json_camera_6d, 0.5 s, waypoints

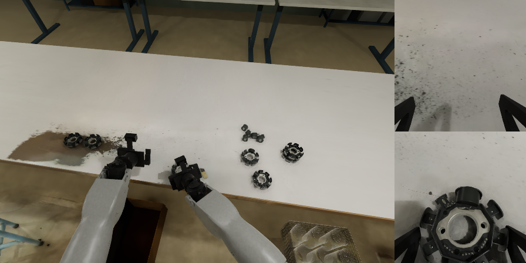R -72 183 888, -35 -18 92, 89 -36 27, 89. L -257 87 870, 9 -26 96, 99 8 -7, 89. Base. Head 0 53. Camera 836, -1 -60 -80
{"right": {"position": [-0.072, 0.183, 0.888], "rotation": [-0.283, -0.914, -0.291, 0.892, -0.362, 0.271], "gripper": 0.089}, "left": {"position": [-0.257, 0.087, 0.870], "rotation": [0.054, -0.963, -0.264, 0.994, 0.076, -0.075], "gripper": 0.089}, "base": [0.000, 0.000, 0.000], "head": [0.000, 0.917]}

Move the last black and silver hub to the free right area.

{"right": {"position": [-0.082, 0.169, 0.899], "rotation": [-0.283, -0.912, -0.296, 0.890, -0.365, 0.273], "gripper": 0.067}, "left": {"position": [-0.257, 0.086, 0.870], "rotation": [0.054, -0.963, -0.264, 0.994, 0.077, -0.075], "gripper": 0.090}, "base": [0.000, 0.000, 0.000], "head": [0.000, 0.918]}
